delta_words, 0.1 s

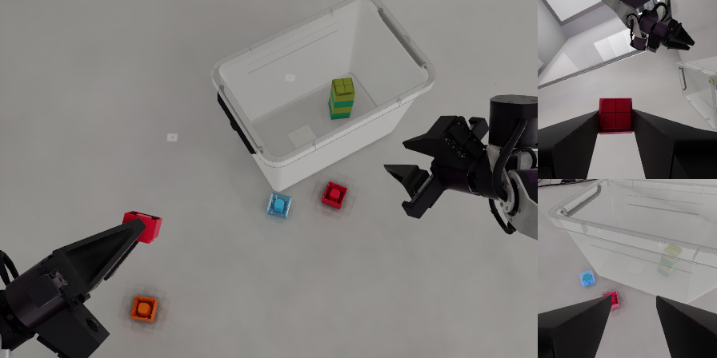R 184 790 377, -57 67 48, 64 0 77, 46. L -130 584 201, 82 -24 52, 0 91 42, 31. Camera 946, 0 92 40, 100 0 0

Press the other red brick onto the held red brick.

R left 10 down 45 near 13 tipnear 2 ccw 6 tipright 1 open 1 L right 0 tipaway 0 close 31
